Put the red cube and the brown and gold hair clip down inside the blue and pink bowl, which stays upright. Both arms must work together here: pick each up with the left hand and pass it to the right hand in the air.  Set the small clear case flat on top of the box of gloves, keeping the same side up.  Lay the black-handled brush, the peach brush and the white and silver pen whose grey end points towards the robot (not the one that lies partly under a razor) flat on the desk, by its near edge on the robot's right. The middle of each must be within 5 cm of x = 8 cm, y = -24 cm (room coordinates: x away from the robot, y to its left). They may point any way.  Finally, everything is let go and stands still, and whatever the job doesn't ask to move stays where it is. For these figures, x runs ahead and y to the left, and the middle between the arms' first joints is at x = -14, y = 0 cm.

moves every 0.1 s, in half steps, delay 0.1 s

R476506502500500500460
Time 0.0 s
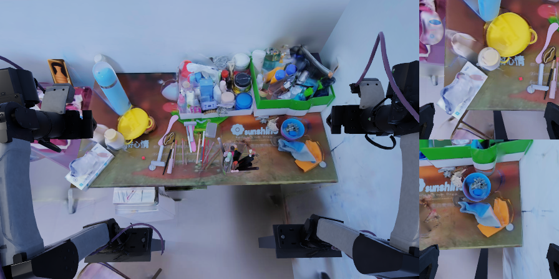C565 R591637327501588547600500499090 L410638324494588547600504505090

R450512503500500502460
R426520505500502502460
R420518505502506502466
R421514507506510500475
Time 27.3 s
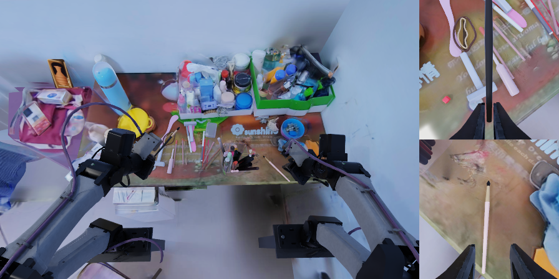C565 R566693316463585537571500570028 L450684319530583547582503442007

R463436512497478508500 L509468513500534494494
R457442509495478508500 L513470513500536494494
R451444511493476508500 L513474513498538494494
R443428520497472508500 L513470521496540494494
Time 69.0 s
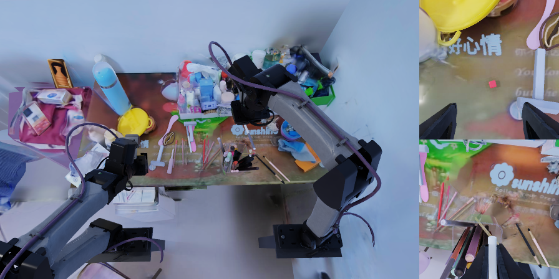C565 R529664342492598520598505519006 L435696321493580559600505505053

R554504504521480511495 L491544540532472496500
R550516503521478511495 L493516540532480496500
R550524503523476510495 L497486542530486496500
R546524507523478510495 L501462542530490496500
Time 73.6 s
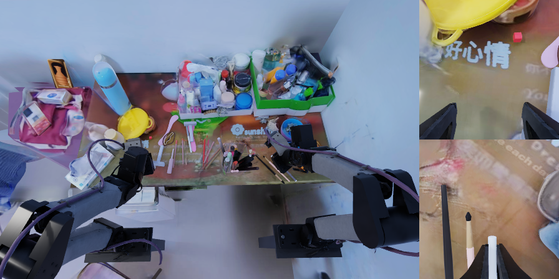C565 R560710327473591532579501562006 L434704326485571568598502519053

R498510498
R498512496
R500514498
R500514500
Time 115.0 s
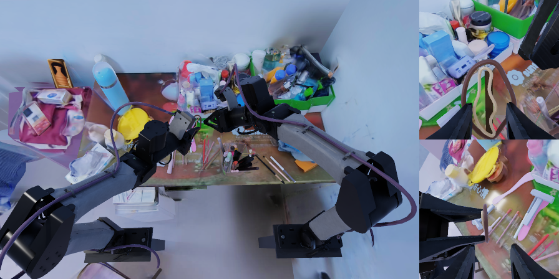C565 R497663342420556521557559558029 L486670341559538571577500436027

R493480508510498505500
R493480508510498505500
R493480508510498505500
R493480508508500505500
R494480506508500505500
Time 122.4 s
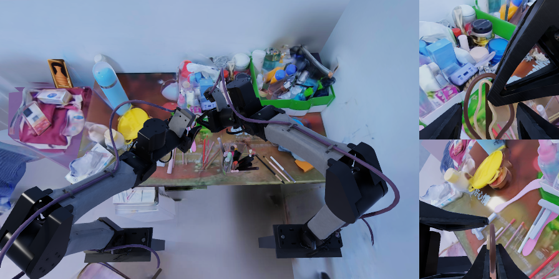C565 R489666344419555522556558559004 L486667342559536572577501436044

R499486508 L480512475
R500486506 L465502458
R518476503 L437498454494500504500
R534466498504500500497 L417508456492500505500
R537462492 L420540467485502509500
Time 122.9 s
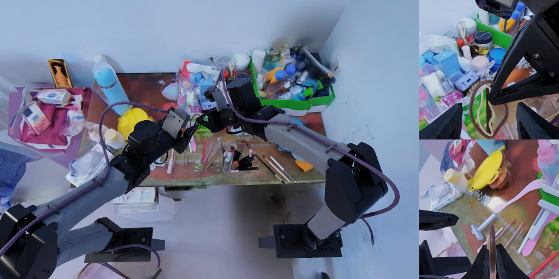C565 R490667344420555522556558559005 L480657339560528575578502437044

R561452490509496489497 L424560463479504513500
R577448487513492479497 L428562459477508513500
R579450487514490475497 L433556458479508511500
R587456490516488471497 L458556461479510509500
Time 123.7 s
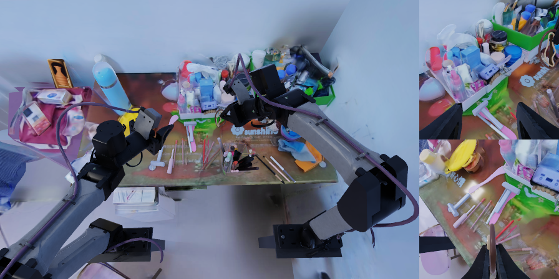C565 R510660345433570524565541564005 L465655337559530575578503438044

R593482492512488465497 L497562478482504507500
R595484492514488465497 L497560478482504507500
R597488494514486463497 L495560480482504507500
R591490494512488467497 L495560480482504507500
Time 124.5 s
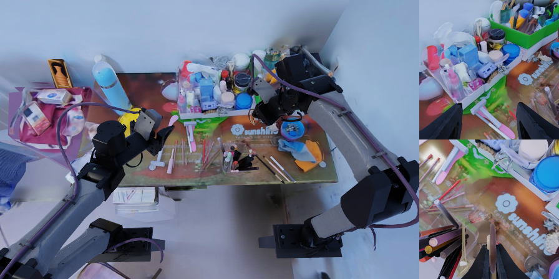C565 R539663348461588526569510571005 L466656336560530574577503437044

R590506504514488463497 L493558482482502505500
R584508501512488465497 L493558482482502505500
R586520500510488463497 L495558480482502505500
R586530498510488463497 L495558480482502505500
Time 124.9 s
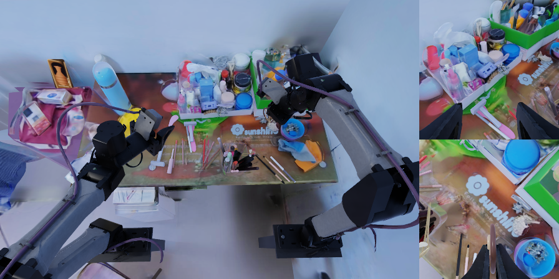C565 R549665350473592530567496574005 L466656336560530574577503437044

R582528499510490465497 L493558482482502505500
R582530507512490465497 L493558482482502505500
R579530513516488463497 L495558482482502505500
R573530513516488465497 L495558482482502505500
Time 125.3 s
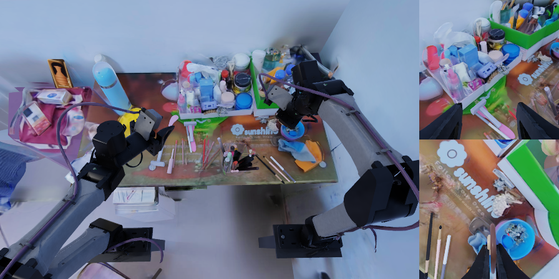C565 R562673351490594531562481577005 L466656336560530574577503436044

R573534513516488463497 L493558482482502507500
R569534517516490465497 L495558482482502505500
R565532516516490465497 L493558482482502505500
R547516515516492475497 L493558482482502505500
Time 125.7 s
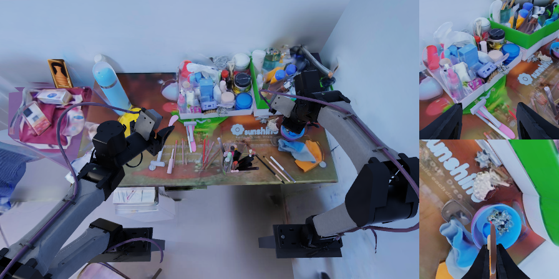C565 R571681351502594534555471578005 L466656336560530574577503436044

R535514514513494481497 L495558482482502505500
R525516512511496485497 L495558482482502505500
R524522506509496487497 L495558482482502505500
R520524503507498488497 L493558482482502505500
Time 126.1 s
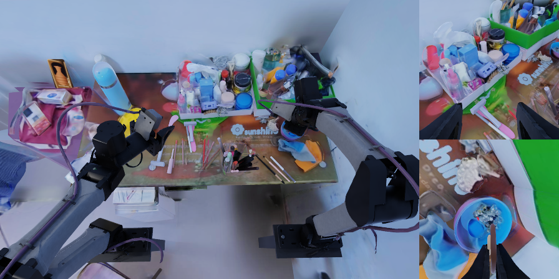C565 R575685353510592538549462578005 L466656336560530574577503436044

R518520503505498490497 L495558482482502505500
R516516503505498490497 L495552484484502505500
R514520501503498492497 L495544486486500505500
R514524497501498492497 L495542486488500505500
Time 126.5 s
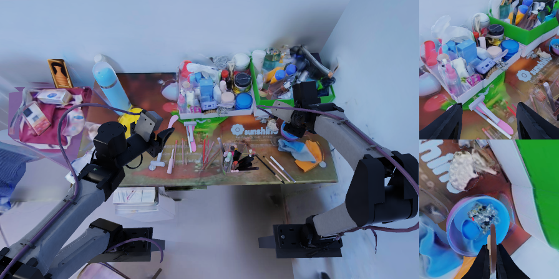C565 R576687354513590542547457577005 L466658336560532573577502436044

R512526497501498492497 L495542486488500505500
R512522497501498492497 L495540488488500505500
R510516497 L495540488488500503500
R508510497 L497538488488500503500
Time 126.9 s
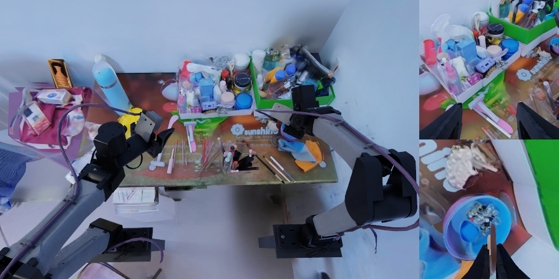C565 R577690354516589543545455577005 L466658336560533573577502436044

R506508494 L497538488488500503500
R507510492 L497538488488500503500
R507508492 L495538488488500505500
R505506492 L495538488488500505500
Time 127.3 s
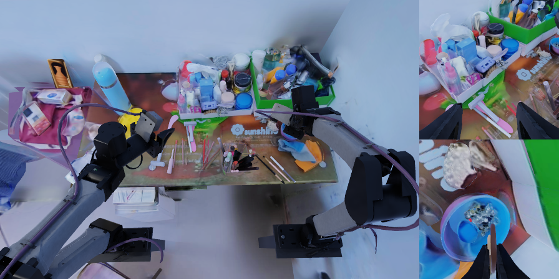C565 R578690355516589543545454577005 L466658335560533573577501436044

R505506492 L497534490490500503500
R505506492 L497528492492500503500
R505506492 L497526492492500503500
R504506494 L497524492494500504500
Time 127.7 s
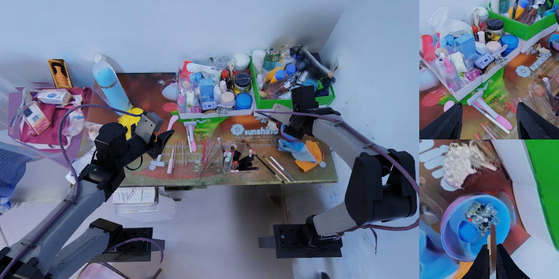C565 R578691354516589543545454577005 L465660335560535572577501436044

R504506494 L497524492494500504500
R502504494 L497524492494500504500
R502504494 L497524492494500504500
R502504494 L496524494494500502500
R502504494 L498520494494500502500
R502504496 L498512496
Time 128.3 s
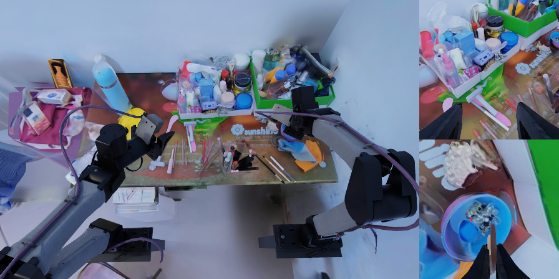C565 R578691354516589543544454577005 L465662334559536572577500436044

R502502496 L500506498
R502502496 L500506498
R502502496 L500506498
R502502496 L498506500
R502502496 L498506500
R502502496 L498506498
R502502496 L500506498
L500504498
L500504500
L498504500
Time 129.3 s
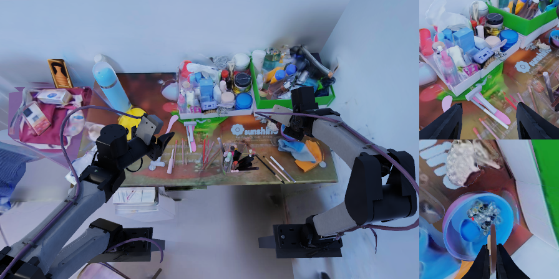C565 R578691354517589542544455578005 L465662334559537571577500436044

hold
R502506500
R504510502
R504516504
R504518506
R502520506
R502520506
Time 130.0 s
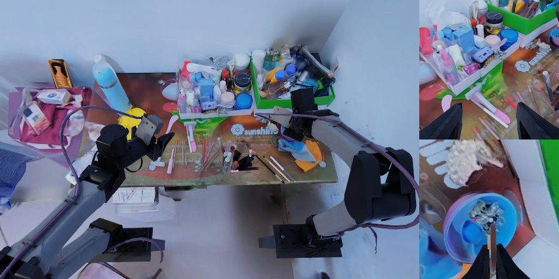C565 R578693353517589542544455578005 L465663334559537571577500436044

R502516506
R502516506
R502516506
R500514506
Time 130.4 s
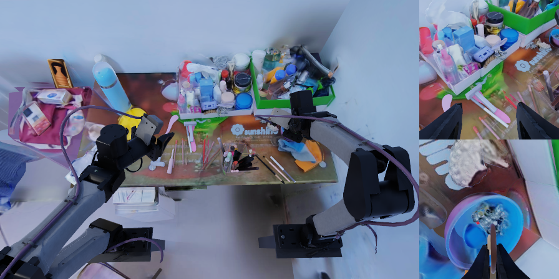C565 R578696354517589542544455578005 L465663334559538571577500436044

R500516504
R500518504
R500516504
R500518506
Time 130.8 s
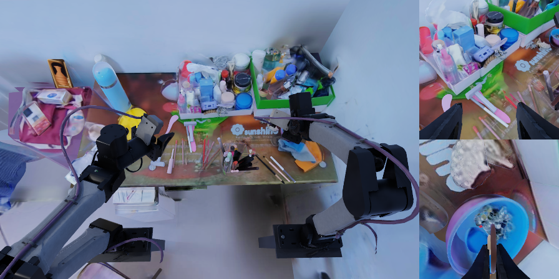C565 R578699353517589542544455578005 L465663334559538571577499436044

R500518506
R500516506
R500516506
R500516506
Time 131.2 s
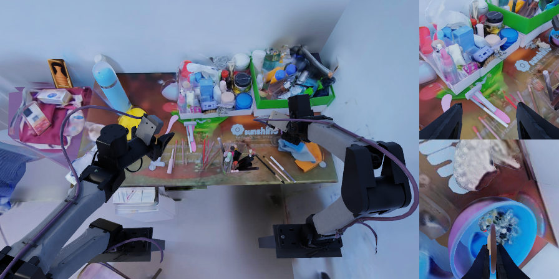C565 R578701353517589542544455578005 L465663334559538571577499436044

R500516506
R500512504
R500506504
R500506502
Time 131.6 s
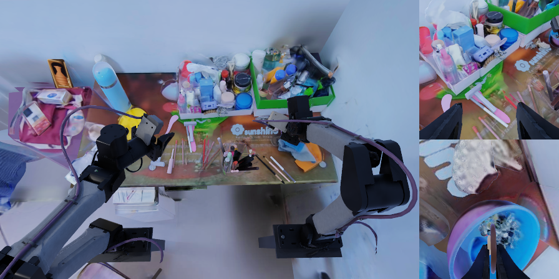C565 R578702354517589542544455578005 L465663334559538571577499436044

R500506500
R500506500
R500506500
R500506500
R500506500
R500506500
R500506498
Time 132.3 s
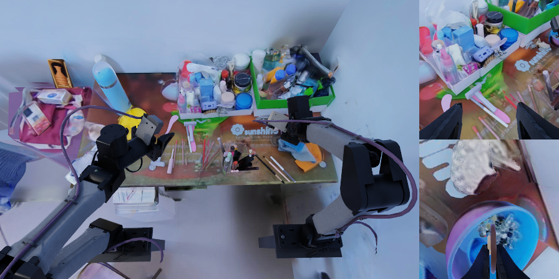C565 R578702354517589543544454577005 L465663334559538571577499436044

R500506498
R500506496
R500506496
R500506496
R498506496
R498506496
R498506496
R498506496
R498506496
R498506496
R500500500500500500497
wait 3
R500500500500500500514
R500500500500500500514
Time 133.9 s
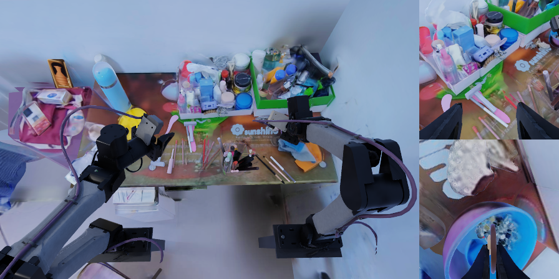C565 R579702355517588544544454577005 L465663334559538571577499436044

R500500500500500500511
R500494502
R500490504
R500490504
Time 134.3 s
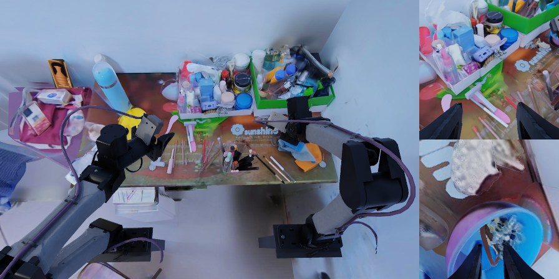C565 R579703354517589542544455578017 L465663334559538571577499436044

R494472494
R491452483
R486432475
R486416473
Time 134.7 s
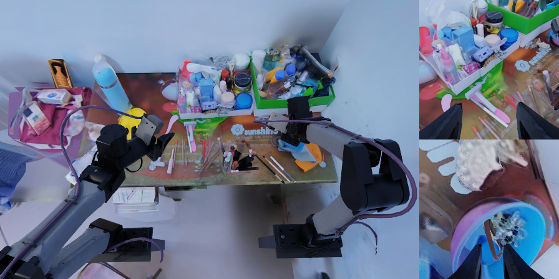C565 R579702352518589541544455578017 L465663334559538571577499436044

R486406473
R490400475
R493388480
R495382480
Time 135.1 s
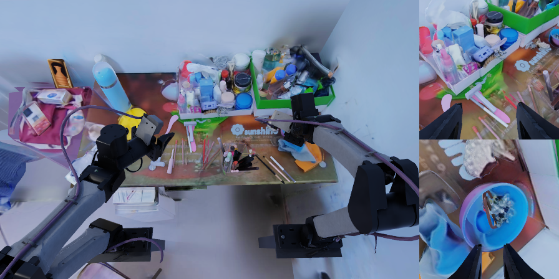C565 R578690348517589542544455578017 L465663334559538571577499436044

R495414482
R497448484
R497476488
R494480496
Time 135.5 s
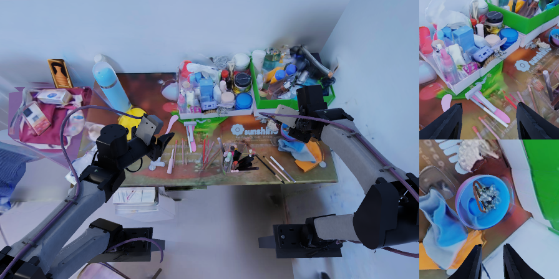C565 R578681346517590541544456578017 L465663334559538571577499436044

R494476504
R494474506508502501500
R493474508508502501500
R493474508508502501500
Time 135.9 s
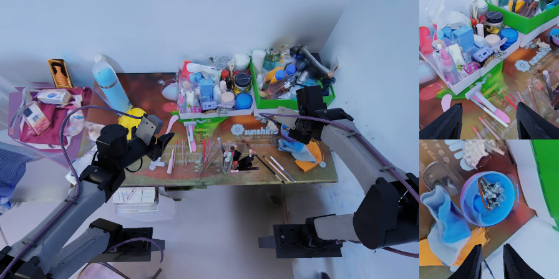C565 R578681345517590540544457579017 L465663334559538571577499436044

R493474508508500501500
R493474508508500501500
R493474510508500501500
R493474508508500501500
R493474508508500501500
R493474508508500501500
R493474508508500501500
R493474510508500501500
R493474510508500501500
R495476508508502501500
R498482506506502500500
R498484504506502498500
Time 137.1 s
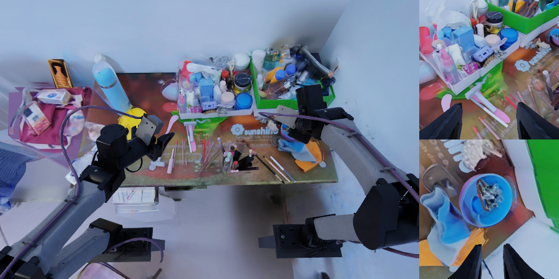C565 R577680346517590541544456578017 L465663334559538571577499436044

R500482506506502498500
R498484506506502500500
R500484504506502500500
R500484506506502500500
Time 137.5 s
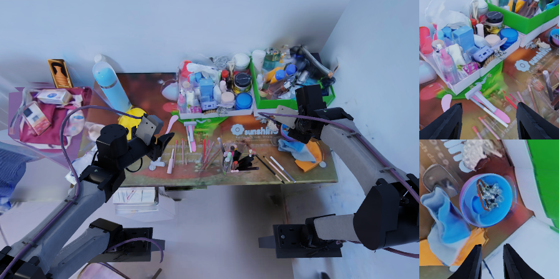C565 R577680346517590541544456578017 L465663334559538571577499436044

R500484504
R500484506
R500484506
R500484506
R500484506
R500484506
R500486504
R500490502
R500496502
R498498502
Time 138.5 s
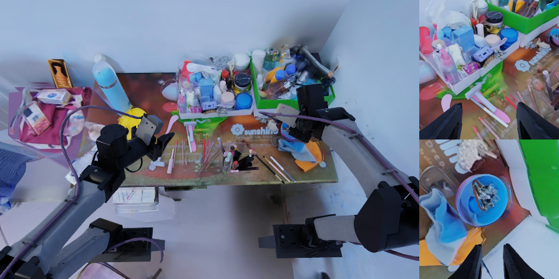C565 R577678346517589543545454577017 L465663334559538571577499436044

hold
hold
hold
hold
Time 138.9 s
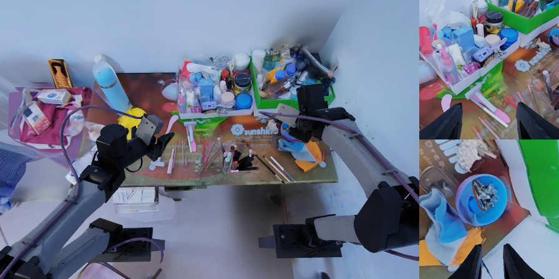C565 R577678346517589543545454577017 L465663334559538571577499436044

done
